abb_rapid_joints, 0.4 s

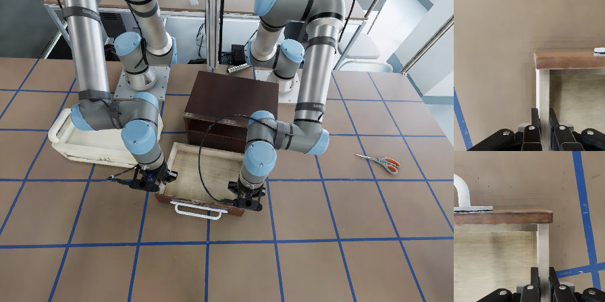R joints 96 -66 102 -127 -90 17, 580 -178 65, 0 0 -100, -18 -98 0, 10. L joints -100 -123 -88 -59 90 0, 636 124 61, -1 0 -100, -19 -98 0, 10. Camera 876 8 809, -50 7 -86, 3 100 6
T_ROB_R: MoveAbsJ [96.2,-65.6,101.6,-127.4,-90.4,17.2], vmax, fine, tool0;
T_ROB_R: g_MoveTo 10.3;
T_ROB_L: MoveAbsJ [-100.4,-123.4,-87.7,-58.6,90.4,0.2], vmax, fine, tool0;
T_ROB_L: g_MoveTo 10.3;

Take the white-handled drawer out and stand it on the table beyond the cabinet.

T_ROB_R: MoveAbsJ [96.1,-64.8,102.1,-128.6,-90.4,17.2], vmax, fine, tool0;
T_ROB_R: g_MoveTo 31.0;
T_ROB_L: MoveAbsJ [-100.5,-123.7,-88.5,-56.9,90.5,-0.4], vmax, fine, tool0;
T_ROB_L: g_MoveTo 31.0;
